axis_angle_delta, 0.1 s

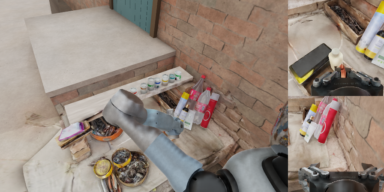R 303 -334 232, 79 21 -58, 26 -97 0, 104. L 529 187 185, 63 -5 -77, -6 -100 2, 11. Camera -143 393 1099, 72 -7 -69, -8 -100 1

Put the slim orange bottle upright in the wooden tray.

left position: -0.4 -2.3 -2.2; rotation: -0.43 0.26 0.86 1.1; gripper: 0.0
